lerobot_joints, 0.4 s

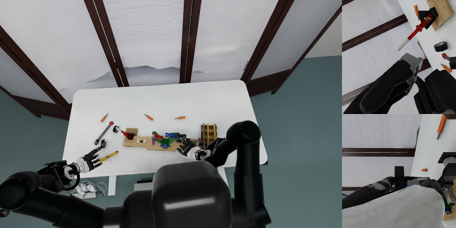R joints 107 -7 -52 115 130 21 28, 394 -70 127, 92 39 -2, -1 -2 -100, 12, tips -18 144 184, -14 176 188, -25 143 149, -46 148 144, -68 151 138. L joints -140 56 107 -117 -64 -8 -5, 342 343 170, 87 -48 -10, 11 40 -91, 22, tips 44 120 189, 45 182 194, 49 130 149, 69 135 140, 89 138 130. Camera -7 12 1143, 47 -3 -88, -7 -100 0
{"right_j1.pos": 107.1, "right_j2.pos": -7.5, "right_j3.pos": -52.1, "right_j4.pos": 114.6, "right_j5.pos": 130.5, "right_j6.pos": 20.8, "right_j7.pos": 27.9, "right_grip.pos": 13, "right_thumb_x.pos": -17.8, "right_thumb_y.pos": 143.7, "right_thumb_z.pos": 183.5, "right_index_x.pos": -13.8, "right_index_y.pos": 175.8, "right_index_z.pos": 188.4, "right_middle_x.pos": -25.0, "right_middle_y.pos": 142.7, "right_middle_z.pos": 149.4, "right_ring_x.pos": -46.4, "right_ring_y.pos": 147.6, "right_ring_z.pos": 143.6, "right_little_x.pos": -67.7, "right_little_y.pos": 150.8, "right_little_z.pos": 138.2, "left_j1.pos": -139.7, "left_j2.pos": 56.4, "left_j3.pos": 107.3, "left_j4.pos": -117.1, "left_j5.pos": -63.7, "left_j6.pos": -7.8, "left_j7.pos": -4.7, "left_grip.pos": 22, "left_thumb_x.pos": 44.4, "left_thumb_y.pos": 120.2, "left_thumb_z.pos": 189.1, "left_index_x.pos": 45.0, "left_index_y.pos": 182.3, "left_index_z.pos": 194.4, "left_middle_x.pos": 49.4, "left_middle_y.pos": 130.4, "left_middle_z.pos": 148.5, "left_ring_x.pos": 69.4, "left_ring_y.pos": 134.5, "left_ring_z.pos": 140.3, "left_little_x.pos": 89.4, "left_little_y.pos": 138.0, "left_little_z.pos": 129.5}

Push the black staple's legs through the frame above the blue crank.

{"right_j1.pos": 107.0, "right_j2.pos": -7.5, "right_j3.pos": -52.2, "right_j4.pos": 114.7, "right_j5.pos": 130.3, "right_j6.pos": 21.0, "right_j7.pos": 27.9, "right_grip.pos": 29, "right_thumb_x.pos": -17.9, "right_thumb_y.pos": 141.9, "right_thumb_z.pos": 184.4, "right_index_x.pos": -13.7, "right_index_y.pos": 178.7, "right_index_z.pos": 188.6, "right_middle_x.pos": -25.0, "right_middle_y.pos": 142.7, "right_middle_z.pos": 149.3, "right_ring_x.pos": -46.4, "right_ring_y.pos": 147.6, "right_ring_z.pos": 143.6, "right_little_x.pos": -67.7, "right_little_y.pos": 150.8, "right_little_z.pos": 138.2, "left_j1.pos": -139.7, "left_j2.pos": 56.4, "left_j3.pos": 107.3, "left_j4.pos": -117.1, "left_j5.pos": -63.7, "left_j6.pos": -7.8, "left_j7.pos": -4.7, "left_grip.pos": 28, "left_thumb_x.pos": 44.4, "left_thumb_y.pos": 120.3, "left_thumb_z.pos": 189.1, "left_index_x.pos": 45.0, "left_index_y.pos": 182.2, "left_index_z.pos": 194.4, "left_middle_x.pos": 49.4, "left_middle_y.pos": 130.4, "left_middle_z.pos": 148.5, "left_ring_x.pos": 69.4, "left_ring_y.pos": 134.5, "left_ring_z.pos": 140.3, "left_little_x.pos": 89.4, "left_little_y.pos": 138.0, "left_little_z.pos": 129.5}
